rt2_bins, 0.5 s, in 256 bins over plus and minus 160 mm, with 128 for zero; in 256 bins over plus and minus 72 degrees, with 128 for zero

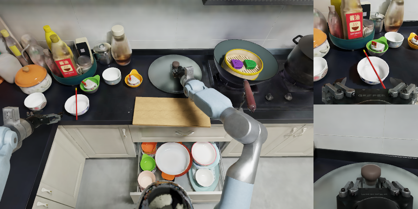R 873 -101 69, 91 24 -35, 25 -97 0, 34. L 477 492 167, 79 -7 -61, -9 -100 0, 99. Camera 2 18 891, 58 0 -82, 0 -100 0

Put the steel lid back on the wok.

0 128 129 156 128 129 128 255 128 128 128 128 128 128 8
